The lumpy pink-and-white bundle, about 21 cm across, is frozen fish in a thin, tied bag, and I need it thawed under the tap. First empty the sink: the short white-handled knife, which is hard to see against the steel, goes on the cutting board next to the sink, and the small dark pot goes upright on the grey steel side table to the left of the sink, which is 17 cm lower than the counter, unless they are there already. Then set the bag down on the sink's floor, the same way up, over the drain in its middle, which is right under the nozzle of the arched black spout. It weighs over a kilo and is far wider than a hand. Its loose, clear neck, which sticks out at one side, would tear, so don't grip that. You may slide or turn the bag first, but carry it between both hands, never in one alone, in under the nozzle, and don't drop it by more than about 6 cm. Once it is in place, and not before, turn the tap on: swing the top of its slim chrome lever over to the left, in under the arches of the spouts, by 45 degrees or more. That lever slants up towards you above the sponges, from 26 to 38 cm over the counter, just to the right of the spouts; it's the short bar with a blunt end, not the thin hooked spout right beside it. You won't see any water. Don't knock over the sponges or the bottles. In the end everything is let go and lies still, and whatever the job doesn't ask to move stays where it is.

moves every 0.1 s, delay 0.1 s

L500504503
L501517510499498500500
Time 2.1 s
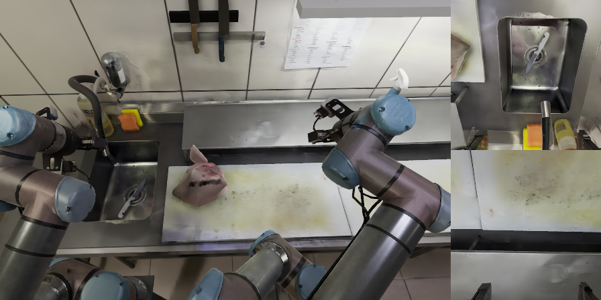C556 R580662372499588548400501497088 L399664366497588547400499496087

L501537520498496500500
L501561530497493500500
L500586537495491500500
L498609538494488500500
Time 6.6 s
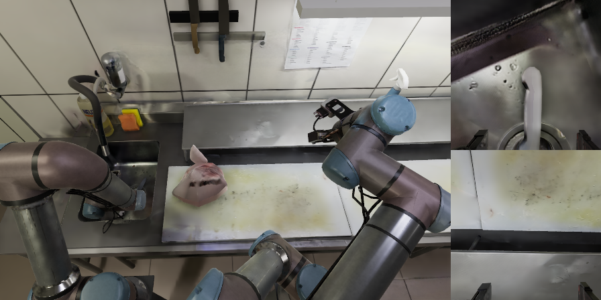C556 R580662372499588548400501497088 L381800382503600508408500538087

L500502501
hold
hold
hold
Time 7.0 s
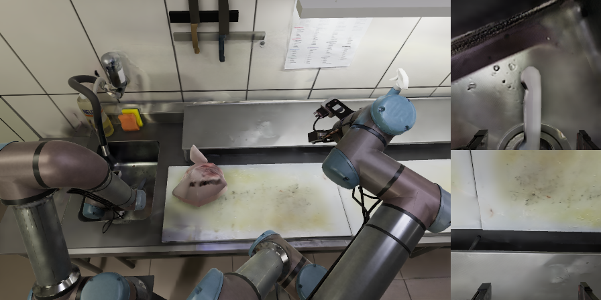C556 R580662372499588548400501497088 L381800382504600508408500539087

L500504499500500500474
L500508499500500500474
L500511499501500500474
L500512499
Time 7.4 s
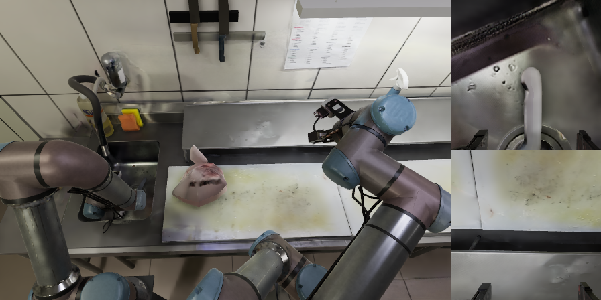C556 R580662372499588548400501497088 L381801382504600507408501539082

L500512499501500500484
L500511498
L500510498
L500509498
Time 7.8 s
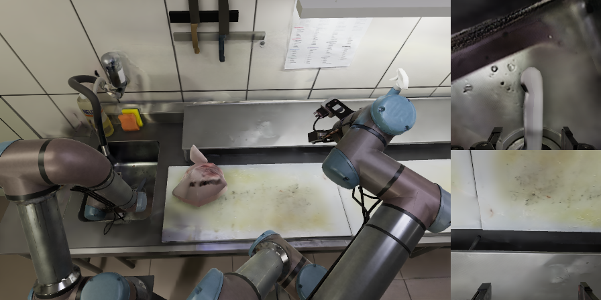C556 R580662372499588548400501497088 L381804382504600508408500540061

L500508498
L499507499
L499507499
L499506499
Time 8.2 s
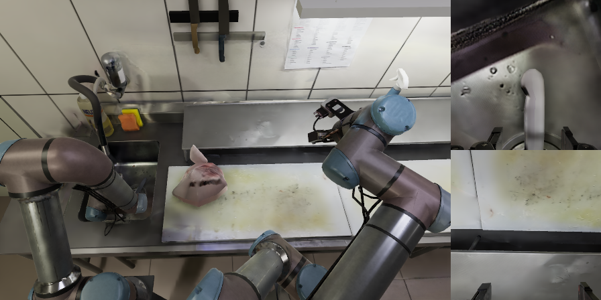C556 R580662372499588548400501497088 L381806381504600508408500540061

L500504500
L500504500500500500487
L500503501500500500487
L500503501500500500487
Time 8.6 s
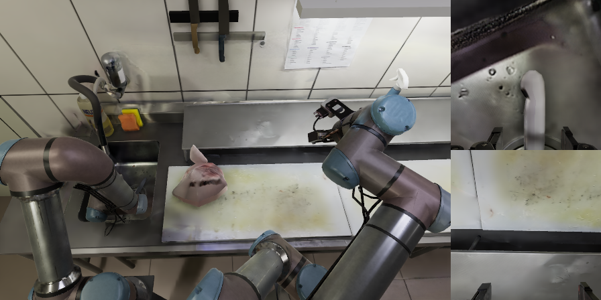C556 R580662372499588548400501497088 L381808381504600508408500540061

L500503501
L500503500500500500495
L500504500
L500504500
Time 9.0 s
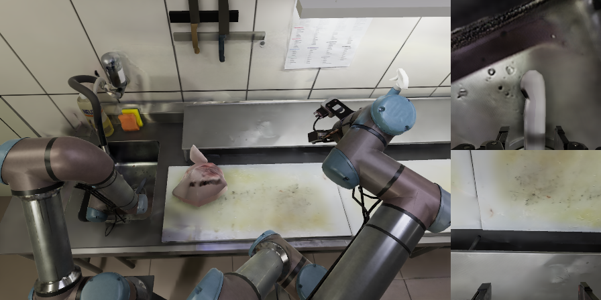C556 R580662372499588548400501497088 L381809381504600507408501540048

L500504501
L500503501
L500502501
L500502501
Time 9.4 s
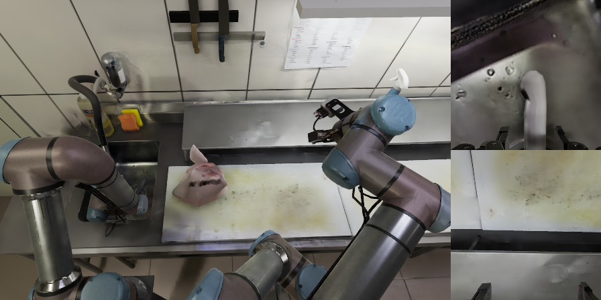C556 R580662372499588548400501497088 L381810381504600507408501540048

L500502500
L500502500501499500460
L500502500501500500460
L500501500500500500460
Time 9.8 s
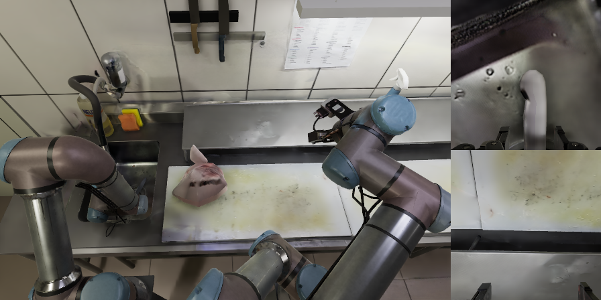C556 R580662372499588548400501497088 L381810381504600508408501540048

hold
L500500499500500500463
L500500499500500500472
L500500499500500500472
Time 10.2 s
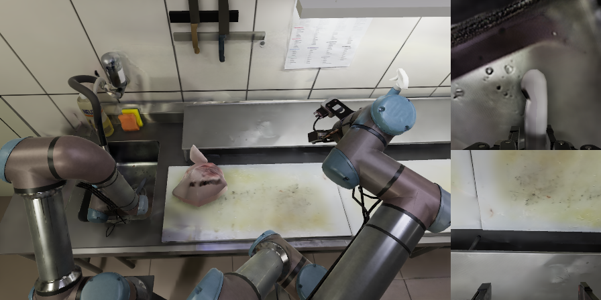C556 R580662372499588548400501497088 L381811381504600508408500540028

L500494499500500500472
L500489498
L499477497
L499467497
L500454494501502499490
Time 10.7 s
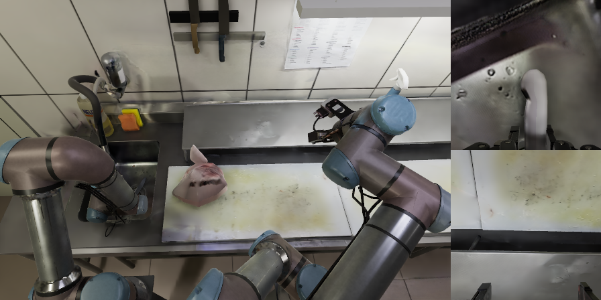C556 R580662372499588548400501497088 L381808381504600508408501540028

L501443491502504499490
L504432485504509497490
L507425480506514495490
L513423475507519493490
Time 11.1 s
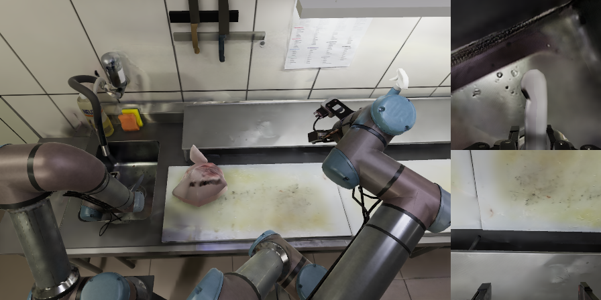C556 R580662372499588548400501497088 L381796379505599509410501543028

L517423472507523491490
L523428470507525490490
L527433469506527489490
L530439469505528489490
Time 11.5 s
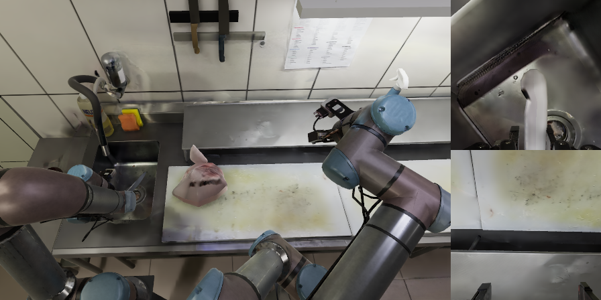C556 R580662372499588548400501497088 L385778373514598513419504558028

L533444468504528489490
L535448468503529490490
L536451468502529490490
L537453468502529490490
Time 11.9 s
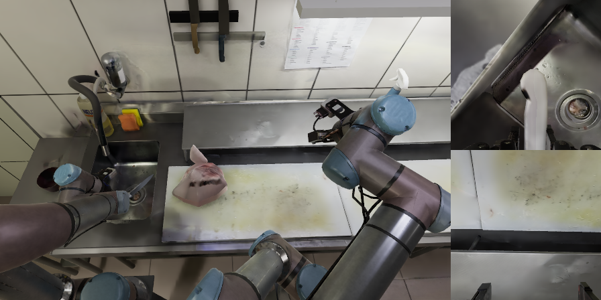C556 R580662372499588548400501497088 L392764365526596511435509576028

L539455467501529490490
L539456467500529490490
L540456468500529490490
L540457468499529490490
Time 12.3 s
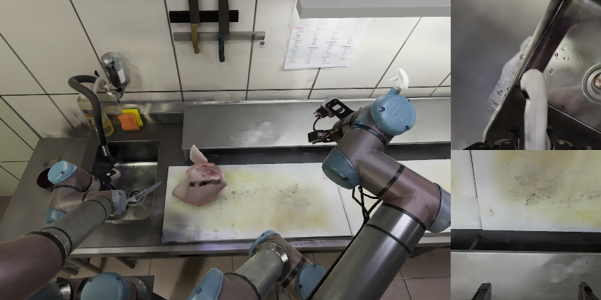C556 R580662372499588548400501497088 L401753357536593504456513589028

L540458468498529490490
L537461470498527491490
L534464472498525492490
L528470477498521494490
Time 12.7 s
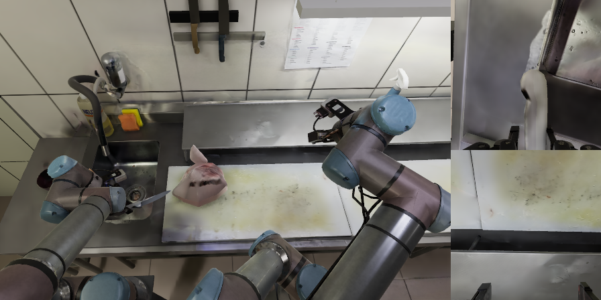C556 R580662372499588548400501497088 L411744349543590493480517596028

L523476482499517495490
L516483488499512496490
L510489493500507498490
L505494496500504499490
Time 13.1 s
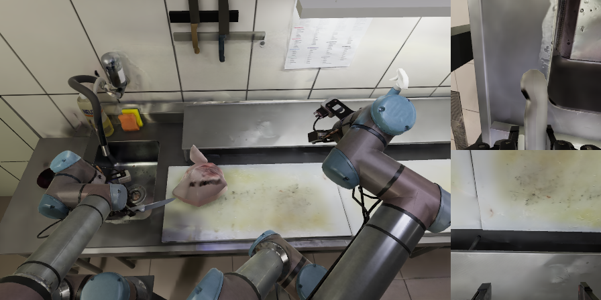C556 R580662372499588548400501497088 L416738345545588485495519598028

L503496499
L501498500
L501498500
hold
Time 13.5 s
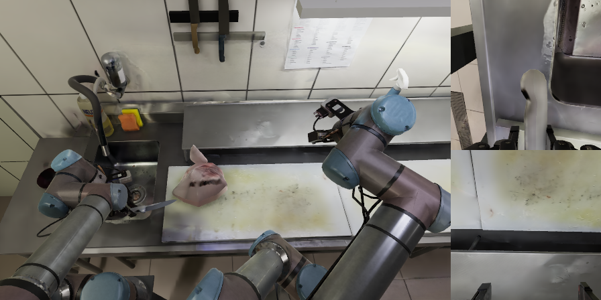C556 R580662372499588548400501497088 L417737344545588483498520598028

hold
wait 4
L502502500
L507504501499500503490
L516509501498501506490
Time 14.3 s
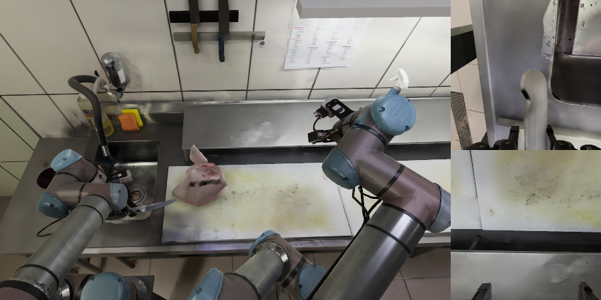C556 R580662372499588548400501497088 L418736344545588484498519598028

L527514501497502510490
L538518501497502514490
L548521501498502517490
L557523500500501520490
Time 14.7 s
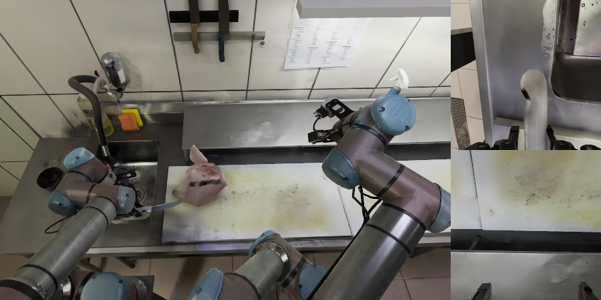C556 R580662372499588548400501497088 L423739344538590481498521598028

L564524498503501521490
L569524495506500520490
L573522492509499518490
L574520489511498516490
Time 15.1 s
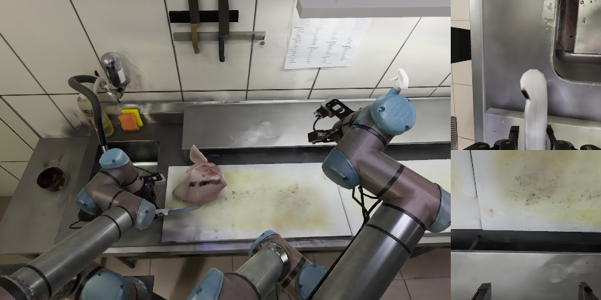C556 R580662372499588548400501497088 L438745344522596482495519598028

L572517487513498513490
L568514485513498509490
L560511484512498506490
L550508484511498504490
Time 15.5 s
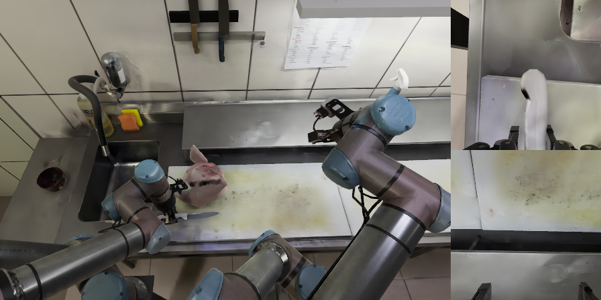C556 R580662372499588548400501497088 L455749342511599492492509599028

L537505487508498502490
L524503491505499501490
L513502494503499500490
L506502497
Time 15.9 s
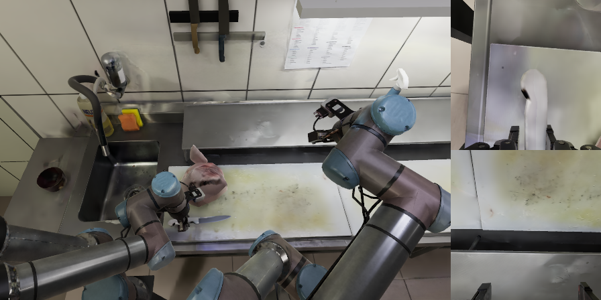C556 R580662372499588548400501497088 L465750338509600500490501600028

L503501498
hold
hold
L499503500
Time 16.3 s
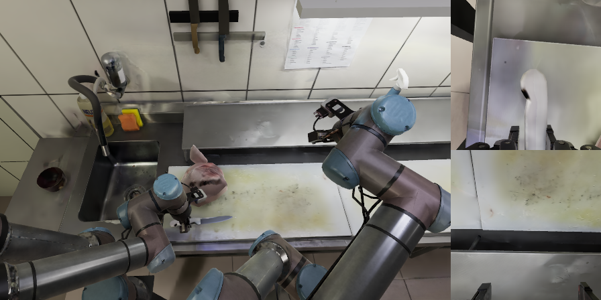C556 R580662372499588548400501497088 L467750338509600501490500600028

L499506500
L499507500
L499509500
L499508500
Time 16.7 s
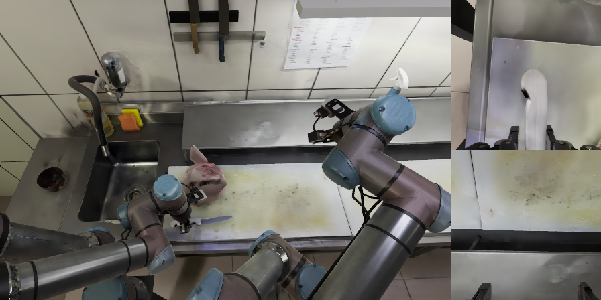C556 R580662372499588548400501497088 L467751338509600501490500599028

L499508500
L499507500
L500507500
L500506500
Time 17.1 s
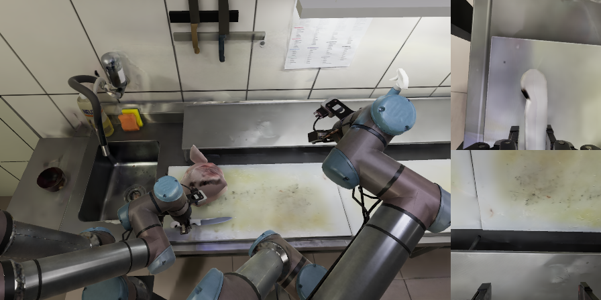C556 R580662372499588548400501497088 L467753338509600501490500599028

L500506500
L499505500
L499505500
L499504500
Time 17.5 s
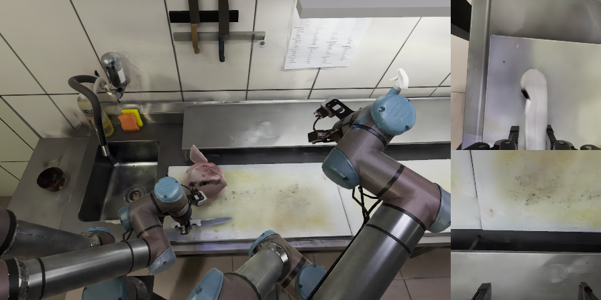C556 R580662372499588548400501497088 L467754338509600501490500599028

L499504500
L499504501
L499505501
L500505501
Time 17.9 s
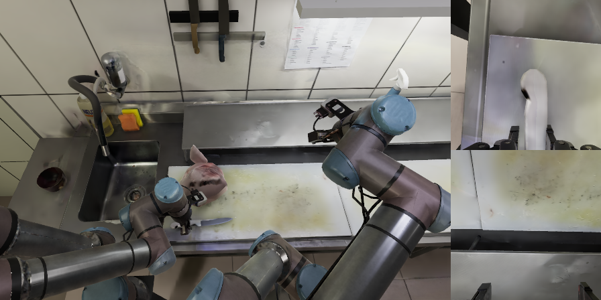C556 R580662372499588548400501497088 L467755338509600501490500599028

L499505500
L499504500
L499503500
L499502500500500501520
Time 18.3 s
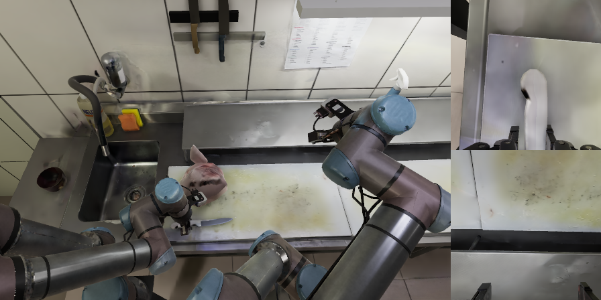C556 R580662372499588548400501497088 L467756338509600501490500599028

L500502500500500501520
L500502500500500500520
L500501500500500500520
L500501500500500500519
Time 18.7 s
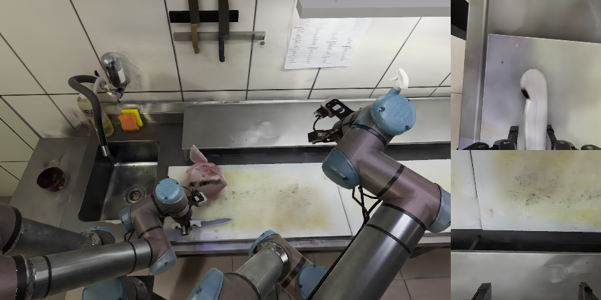C556 R580662372499588548400501497088 L467757338509600501490500599037

hold
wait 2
L499494501
L498489502
L494478506
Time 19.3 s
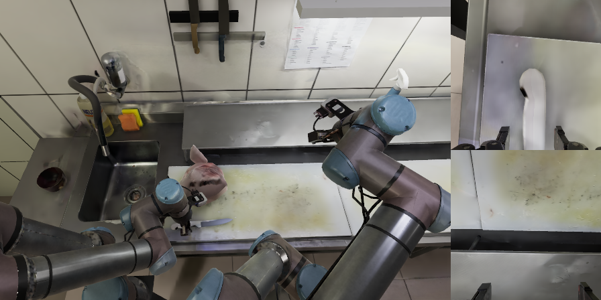C556 R580662372499588548400501497088 L467757338508600501490500599048

L492469510
L483464521500499500539
L475460530501497501539
L467457541501495502539
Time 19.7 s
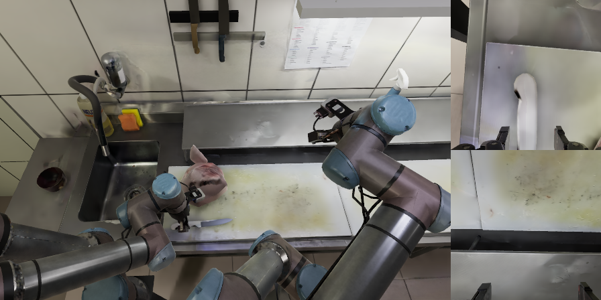C556 R580662372499588548400501497088 L464751340508600501490500599048

L461454550501493503539
L461452559501492504529
L464451564500491505512
L470454563499491505500
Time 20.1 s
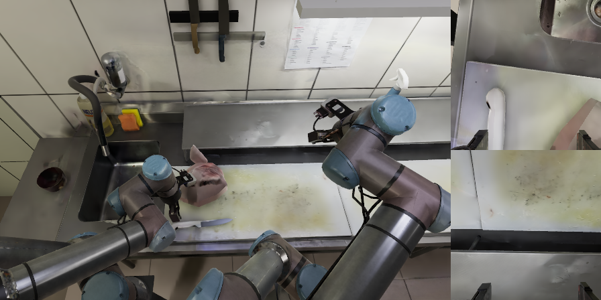C556 R580662372499588548400501497088 L456740352506600502485499599087

L475457561498492505500
L481465551498493504500
L485471542498495504500
L490480529498497503500
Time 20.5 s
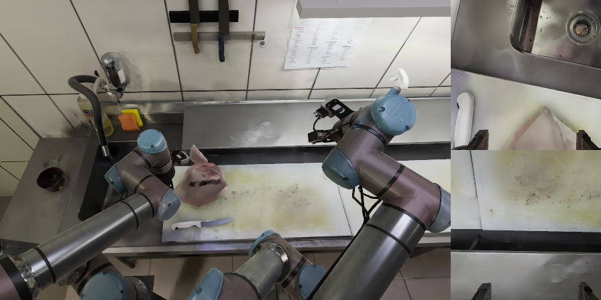C556 R580662372499588548400501497088 L450730366502600501478499598087

L494488518
L497493510
L498496505
L499498502
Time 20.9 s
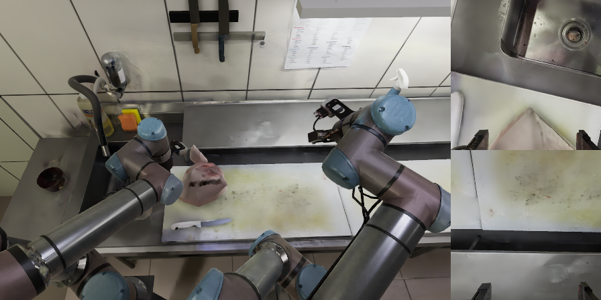C556 R580662372499588548400501497088 L448727371500600500476500597087

L500498501
hold
hold
hold
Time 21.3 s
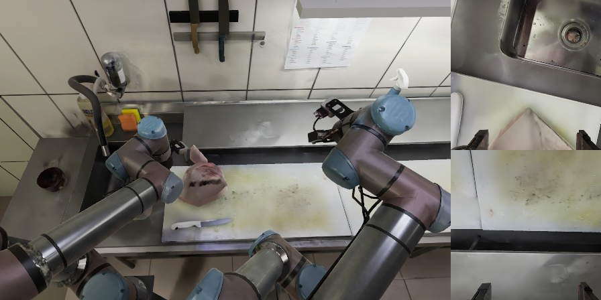C556 R580662372499588548400501497088 L448726372500600499476500597087

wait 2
R498502502499498499500
R494509509497491498500
R486520519495480495500
R474535532491468492500
R459550543489455489500
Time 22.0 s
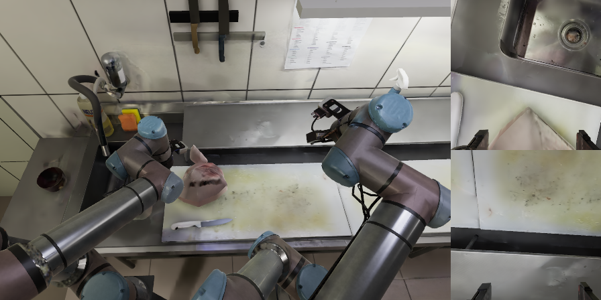C556 R578664374498589546401502490088 L448726372500600499476500597087

R441566551486443486500
R422581555485433484500
R434567543488446487500
R419576539488441486500
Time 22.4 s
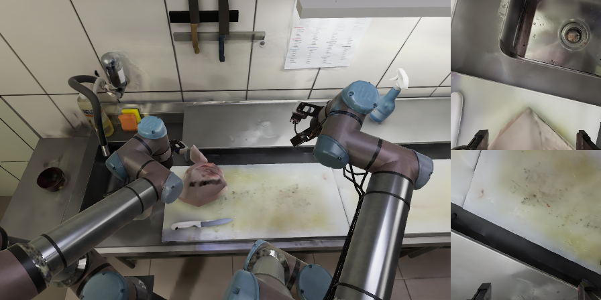C556 R566678385490594533415509449088 L448726372500600500476500597087

R405585533488437485500
R422569524491450488500
R408579517490444487500
R400585508490442486500
